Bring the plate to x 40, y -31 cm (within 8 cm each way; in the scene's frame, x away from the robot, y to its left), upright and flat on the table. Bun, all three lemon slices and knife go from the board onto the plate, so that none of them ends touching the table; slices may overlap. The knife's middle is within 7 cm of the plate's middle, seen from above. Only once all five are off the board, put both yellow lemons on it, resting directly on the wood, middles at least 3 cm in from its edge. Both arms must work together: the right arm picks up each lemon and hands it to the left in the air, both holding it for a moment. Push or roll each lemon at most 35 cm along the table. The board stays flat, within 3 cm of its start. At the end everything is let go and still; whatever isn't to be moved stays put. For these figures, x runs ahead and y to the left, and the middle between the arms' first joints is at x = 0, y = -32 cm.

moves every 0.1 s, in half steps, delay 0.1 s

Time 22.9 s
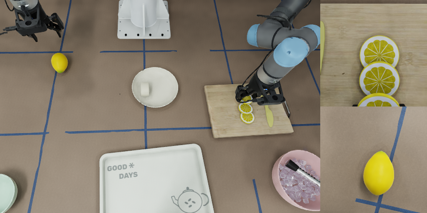C565 R393668400497600506404499471087 L597690348500600500400500490057

L502470501
L500482500
L501490498
L501494498
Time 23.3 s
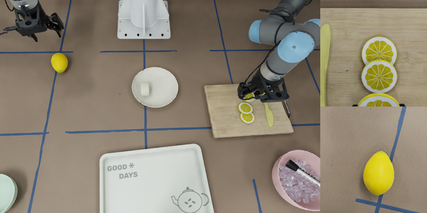C565 R393668400497600506404499471087 L597685348500600500400500490057

hold
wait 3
L484500504
L469500508
L429500521
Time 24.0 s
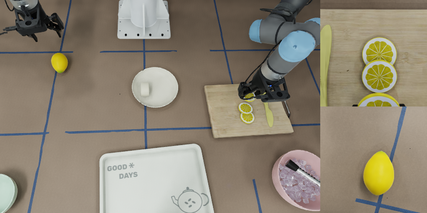C565 R393668400497600506404499471087 L597685348500600500400500490057

L393500532500502500490
L350498544
L319498552500504500490
L295496558
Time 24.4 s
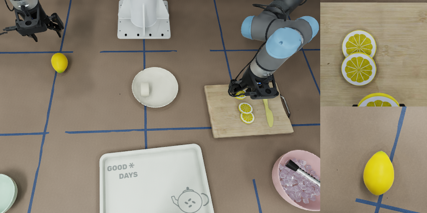C565 R393668400497600506404499471087 L586684351500600500400500491057

L281496563
L274494567500504500490
L271494569
L271494569500506500490
